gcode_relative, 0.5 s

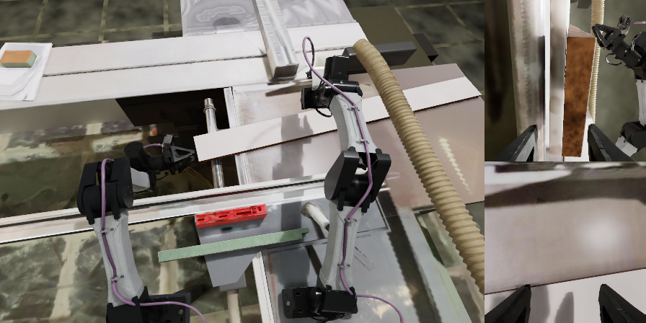R 629 -298 100, 58 3 -81, 5 -100 0, 48. L 474 134 1, 25 -97 -3, 6 -2 100, 36. Camera 93 -6 760, 42 -5 -91, -6 -100 3

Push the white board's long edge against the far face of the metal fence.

T1 G91 G1 X2.5 Y-0.8 Z-2.2 A0.1 B-0.2 C-0.5 S48.6
T2 G91 G1 X1.1 Y4.3 Z0.2 A-0.1 B0.0 C0.5 S36.2
